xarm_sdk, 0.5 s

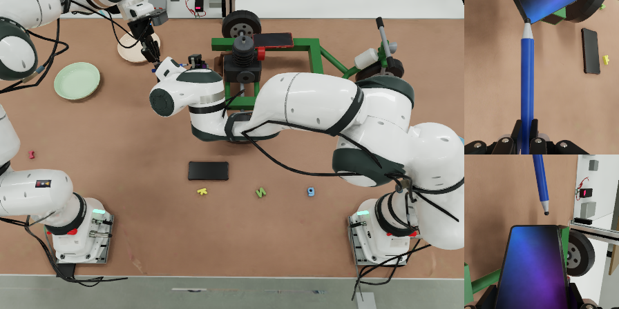R 455 95 250, 76 -17 -63, 64 4 76, 77. L 532 273 191, -53 -29 -80, -84 4 54, 12. Camera -171 -11 1026, 38 0 -92, 1 -100 0
right.set_servo_cartesian([455.0, 94.8, 249.9, 129.4, 8.1, 83.7])
right.set_gripper_position(733)
left.set_servo_cartesian([531.7, 272.7, 191.1, 145.7, -14.9, -82.5])
left.set_gripper_position(117)

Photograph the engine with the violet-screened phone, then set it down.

right.set_servo_cartesian([355.9, -36.0, 283.7, 163.3, -6.5, 101.8])
right.set_gripper_position(576)
left.set_servo_cartesian([519.4, 284.8, 189.6, 146.3, -14.6, -84.0])
left.set_gripper_position(2)
